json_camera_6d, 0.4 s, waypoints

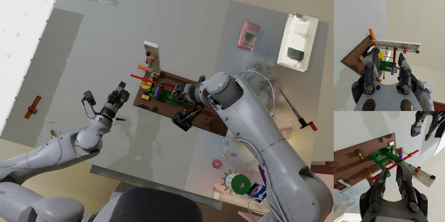R 35 -57 840, -55 0 84, -71 -52 -47, 24. L -177 -93 907, 40 -83 38, 8 -39 -92, 48. Camera 1031, 0 -21 -98
{"right": {"position": [0.035, -0.057, 0.840], "rotation": [-0.436, 0.852, -0.290, -0.713, -0.523, -0.467], "gripper": 0.024}, "left": {"position": [-0.177, -0.093, 0.907], "rotation": [-0.913, -0.399, 0.089, 0.080, -0.387, -0.919], "gripper": 0.048}}

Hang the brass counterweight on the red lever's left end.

{"right": {"position": [0.153, -0.026, 0.815], "rotation": [-0.623, 0.607, -0.493, -0.322, -0.774, -0.546], "gripper": 0.025}, "left": {"position": [-0.290, -0.074, 0.920], "rotation": [-0.819, -0.565, 0.097, 0.347, -0.623, -0.701], "gripper": 0.050}}
